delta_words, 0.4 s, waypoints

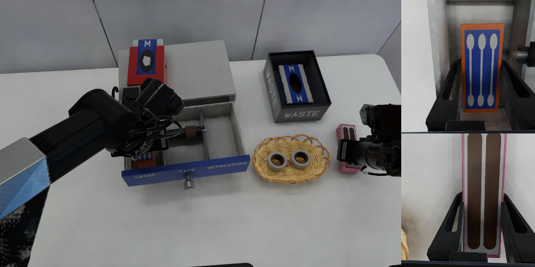R 366 663 308, 6 87 48, 99 0 -14, 36. L -122 574 282, -6 93 37, 99 0 14, 39. Camera 686, 0 88 47, 100 0 0

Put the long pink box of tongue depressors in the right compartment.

R left 28 up 71 away 4 tipaway 1 ccw 2 close 11 L right 1 up 36 near 4 tipright 1 open 12
